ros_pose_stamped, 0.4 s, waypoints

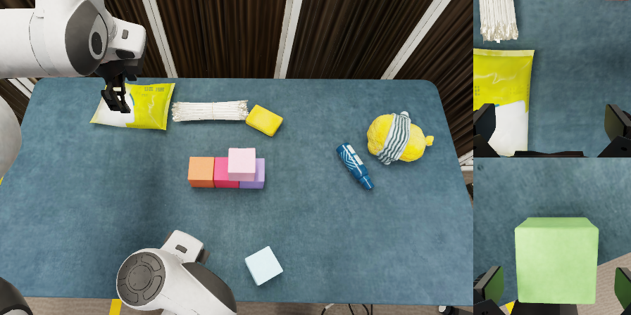R 235 106 95, 0 0 -100, -44 -90 0, 85. L 645 237 261, 0 0 -100, -100 2 0, 85. Camera 225 -29 858, 39 1 -92, 0 -100 -1
right_pose: {position: {x: 0.2348, y: 0.1063, z: 0.0951}, orientation: {x: -0.974, y: 0.225, z: -0.001, w: 0.001}}
right_gripper: {position: 0.0849}
left_pose: {position: {x: 0.6450, y: 0.2371, z: 0.2613}, orientation: {x: 0.698, y: -0.716, z: 0.003, w: 0.000}}
left_gripper: {position: 0.0846}

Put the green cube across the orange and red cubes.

right_pose: {position: {x: 0.2377, y: 0.1104, z: 0.0500}, orientation: {x: -0.974, y: 0.225, z: 0.001, w: 0.005}}
right_gripper: {position: 0.0850}
left_pose: {position: {x: 0.6447, y: 0.2373, z: 0.2612}, orientation: {x: 0.698, y: -0.716, z: 0.002, w: 0.001}}
left_gripper: {position: 0.0850}
